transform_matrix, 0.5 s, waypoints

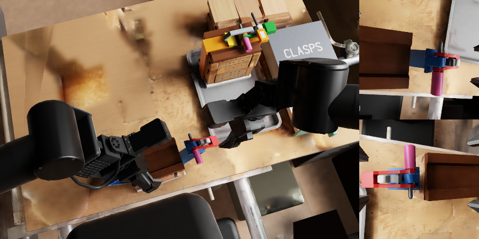R 308 -198 127, -3 43 -90, 100 6 -1, 42. L 290 -16 107, -1 -43 -90, -99 -13 7, 99. Camera 118 -40 932, 30 -8 -95, -27 -96 0
right matrix: -0.055 0.998 -0.032 0.308 0.901 0.064 0.428 -0.198 0.429 -0.005 -0.903 0.127; gripper: 0.042
left matrix: 0.145 -0.989 -0.008 0.290 -0.891 -0.127 -0.435 -0.016 0.429 0.071 -0.900 0.107; gripper: 0.099

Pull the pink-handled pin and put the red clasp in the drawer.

right matrix: -0.068 0.997 -0.028 0.308 0.918 0.074 0.390 -0.193 0.391 0.001 -0.920 0.132
left matrix: 0.661 -0.749 -0.037 0.297 -0.639 -0.537 -0.551 -0.034 0.393 0.388 -0.834 0.150; gripper: 0.074
